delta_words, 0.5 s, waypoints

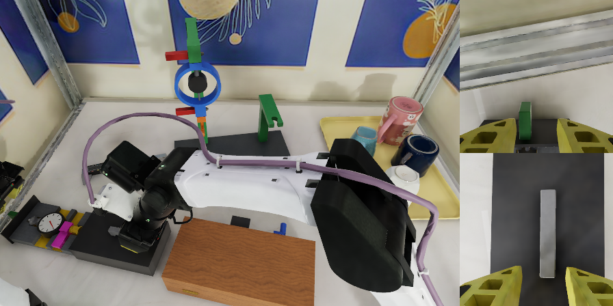R -194 527 294, -48 87 10, 21 0 98, 31. L -513 538 380, -27 96 10, 22 -4 98, 29. Camera 606, -1 71 70, 100 1 0

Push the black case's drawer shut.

R left 14 down 14 away 5 cw 1 tipleft 1 close 1 L left 1 down 32 near 9 tipnear 3 tipright 1 close 1
